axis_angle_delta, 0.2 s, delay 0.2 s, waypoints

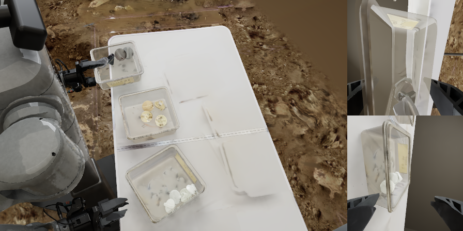R 80 -218 115, 96 6 -26, 26 1 97, 79. L 196 398 35, 99 -14 0, 0 0 -100, 67. Camera 118 -476 976, 23 48 -85, 90 -43 0

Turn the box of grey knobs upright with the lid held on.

right position: 0.0 0.0 0.0
left position: -0.1 0.0 -0.2; rotation: 0.41 0.91 0.05 0.2; gripper: 7.9
